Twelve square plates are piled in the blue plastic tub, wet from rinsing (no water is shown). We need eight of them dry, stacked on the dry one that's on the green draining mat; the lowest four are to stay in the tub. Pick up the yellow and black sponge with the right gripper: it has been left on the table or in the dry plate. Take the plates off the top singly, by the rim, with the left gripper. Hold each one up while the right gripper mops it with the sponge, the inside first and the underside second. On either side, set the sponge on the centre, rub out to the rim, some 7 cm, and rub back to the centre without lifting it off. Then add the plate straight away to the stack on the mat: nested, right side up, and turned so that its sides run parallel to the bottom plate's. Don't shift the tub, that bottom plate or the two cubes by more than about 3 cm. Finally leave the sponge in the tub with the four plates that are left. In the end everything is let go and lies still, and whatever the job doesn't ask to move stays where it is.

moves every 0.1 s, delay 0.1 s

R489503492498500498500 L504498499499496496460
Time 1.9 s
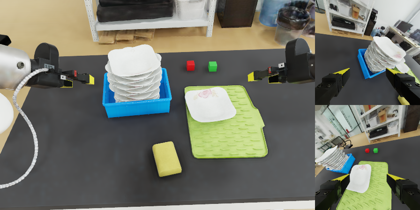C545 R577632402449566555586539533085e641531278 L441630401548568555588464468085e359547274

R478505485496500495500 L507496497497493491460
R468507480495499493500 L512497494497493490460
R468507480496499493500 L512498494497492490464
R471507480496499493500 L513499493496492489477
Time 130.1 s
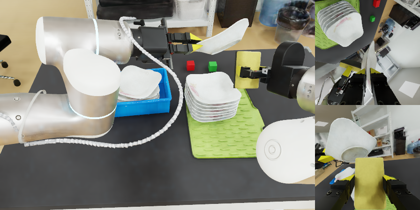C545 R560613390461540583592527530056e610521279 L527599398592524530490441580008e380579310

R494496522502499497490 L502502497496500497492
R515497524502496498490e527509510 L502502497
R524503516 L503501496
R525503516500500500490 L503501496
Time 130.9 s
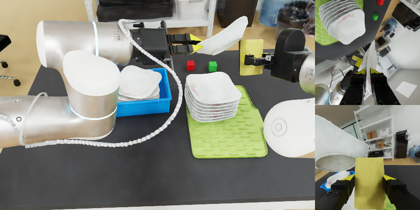C545 R566613404459538583591522535056e617526284 L528599397593522529487445582008e379581311

R510490527501498499490e519508504
R512490524501499500490
R502495507
R498501492
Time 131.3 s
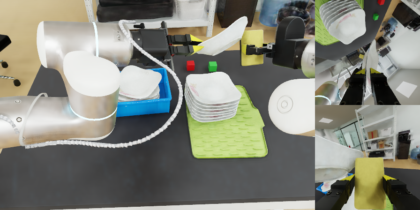C545 R569610412457539582590520538056e622528285 L528599397593522529488445582008e379581311

R492509479
R489511474
R479507476500497499490
R470502481500496499490
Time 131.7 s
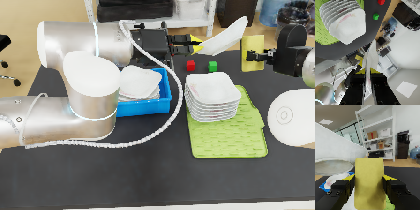C545 R567612406457538582590521537056e621527284 L528599397593522529488445582008e379581311

R468498482501496499490
R466497481501496499490
R488501476497501502490e484489490 L502507500504499506492
R509503472495506505490 L504514499507499511493
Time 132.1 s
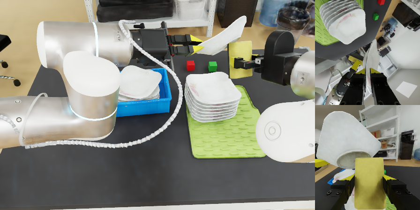C545 R557611398455538581589521540056e616524282 L528600397593523529488444582008e380580311

R517504478496506503490 L504512498506499510493
R520494486497503504490 L503511499507498511493
R526485491497501505490 L503514499509498513493
R524487495498501505490 L504510498507499510493
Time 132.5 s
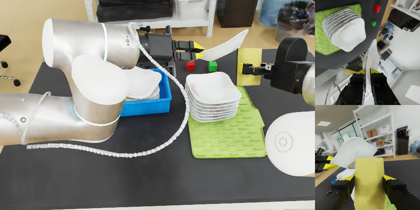C545 R563611391457540581590529533056e618521276 L529605396588533534495436576008e384572310

R521481501501500505490 L504510499506499509493
R520477504501498505490 L502512501508498511493
R522476506501499505490 L502511500507498511493
R516472510503499505490 L504511498507498511493
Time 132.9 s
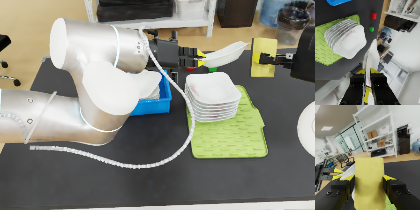C545 R570603391453537580587534535056e633522268 L531610396582542539503429571008e391563309

R508468513504497506490 L504511499508498511493
R505471512503497505490 L504511498507499510493
R503470511504498505490 L505513498507499511493
R497466510505497506490 L504514499508498512493
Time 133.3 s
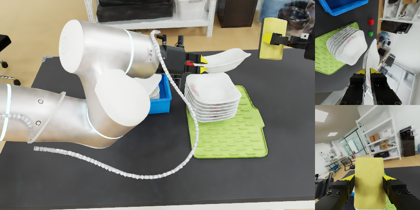C545 R573591395448530580583538540056e644525264 L532615395575549545511424564008e400555306

R496472508504497505490 L505511498507499511493
R486483509505497505490 L506512497507499511493
R472492511505497505490 L503512499508498512493
R469502509503497503490 L504513498507499511493
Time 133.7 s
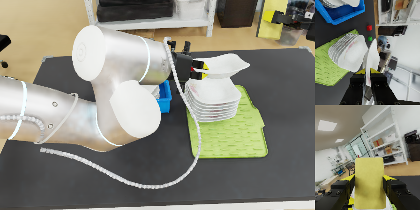C545 R569580399443519580578541546056e648530266 L532620395566555552521421557008e412547303

R467508508504496502490 L505512498507499511493
R469511508504496503490 L503513500507499511493
R471518507502497502490 L503512499507499510493
R482512504 L502507499505500506493
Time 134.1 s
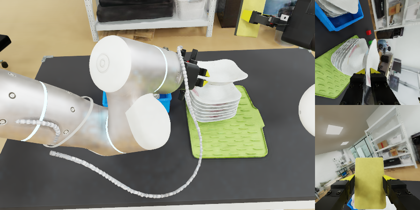C545 R557582402439512578575541552056e644534278 L533625394557558558531419551008e425542299

R484508503500498500490 L502508500503500505493
R486504505501498501490e497508512 L499508502503499504493
R486505505e497509513 L500508501503499504493
R488504503500498501490 L500508501502500503493
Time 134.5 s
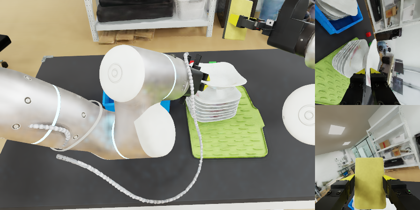C545 R551584404437510577573541555056e641536284 L534628394553559561536420547008e432540298

R488502502 L500506501502500503493
R493505503 L499504502502499502493
R493504502500499500490 L499503502
R493503502 L499503502502500501493
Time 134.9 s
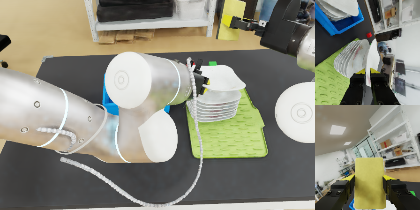C545 R547585405435510575572541557056e640538287 L534631394551560562538420546008e435541297

R494503502 L498502503502500502493
R494503501500499500490 L498503503
R495502501 L499502502
R498502501 L499500502
